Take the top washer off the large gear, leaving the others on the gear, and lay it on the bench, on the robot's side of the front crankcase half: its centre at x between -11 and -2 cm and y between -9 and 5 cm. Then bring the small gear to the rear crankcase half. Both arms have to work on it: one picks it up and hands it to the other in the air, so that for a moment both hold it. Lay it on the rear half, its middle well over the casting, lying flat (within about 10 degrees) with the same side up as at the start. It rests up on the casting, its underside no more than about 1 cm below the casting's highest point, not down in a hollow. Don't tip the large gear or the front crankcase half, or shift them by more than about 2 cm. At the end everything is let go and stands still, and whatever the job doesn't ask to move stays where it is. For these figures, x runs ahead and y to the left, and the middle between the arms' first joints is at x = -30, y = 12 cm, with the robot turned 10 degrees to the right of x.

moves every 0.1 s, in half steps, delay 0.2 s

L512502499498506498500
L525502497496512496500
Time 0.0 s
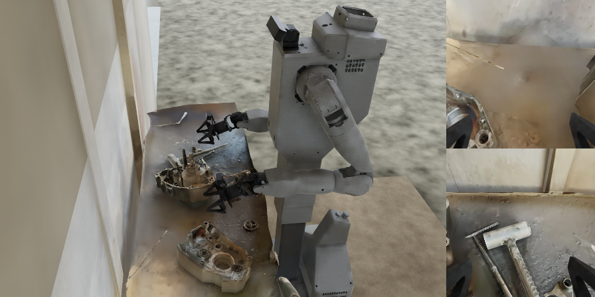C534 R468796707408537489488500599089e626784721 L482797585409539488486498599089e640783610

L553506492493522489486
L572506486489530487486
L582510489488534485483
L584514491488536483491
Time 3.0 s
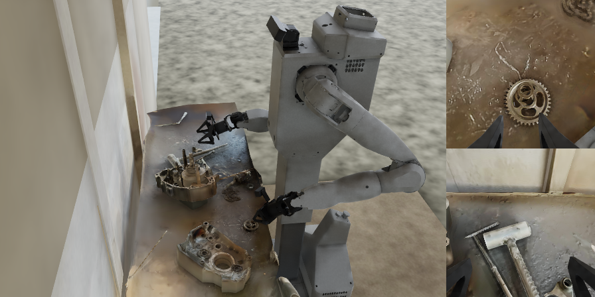C534 R468796707408537489488500599089e626784721 L532816584437572530554513583032e671757586

L474512519500476504500e484530587
L478514514498478502500
L480514514498482502500
L487510511500486500500
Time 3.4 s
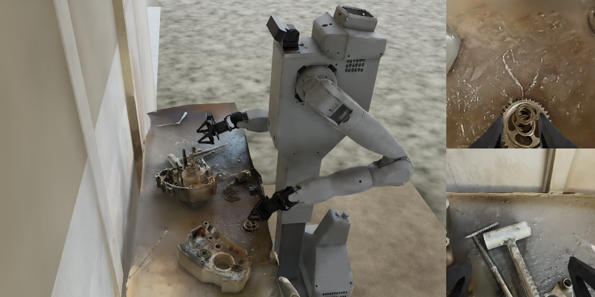C534 R468796707408537489488500599089e626784721 L527818587432571518540515591032e669762601

L496514504500492500500e489510543
L498514502e490508535
L498516504500496500500
L498510502
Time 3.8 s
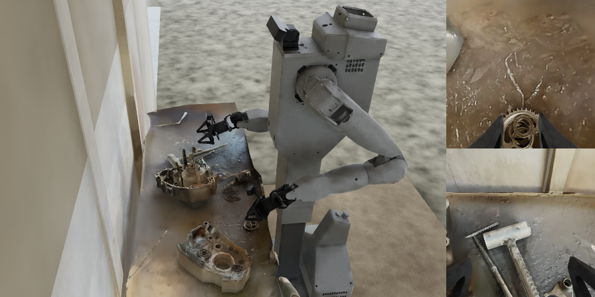C534 R468796707408537489488500599089e626784721 L526821589430571514534516593032e667764608

L498508500
L500510500
L500510500
L500508500
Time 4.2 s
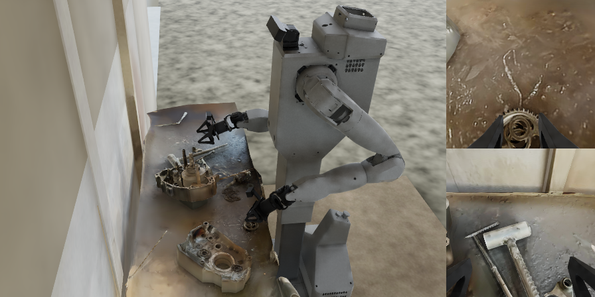C534 R468796707408537489488500599089e626784721 L526823589430571513533515593032e666765611

hold
hold
hold
hold
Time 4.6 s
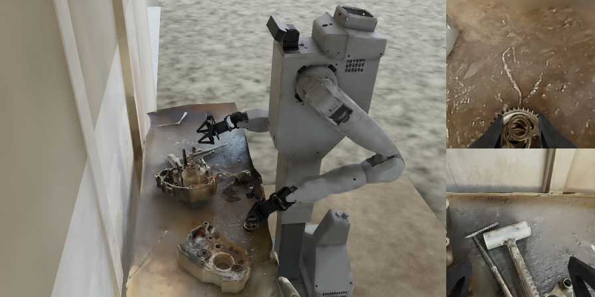C534 R468796707408537489488500599089e626784721 L526824589430571513533515593032e666765611

L500502500
L500506498
L500510498
L500510498
L500508500
L500504500
L500504500
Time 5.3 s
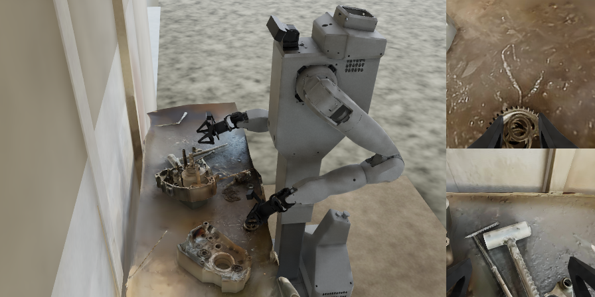C534 R468796707408537489488500599089e626784721 L526826588431571513533515593032e666766611

L500504500
L500506500
L500504500
L500504500
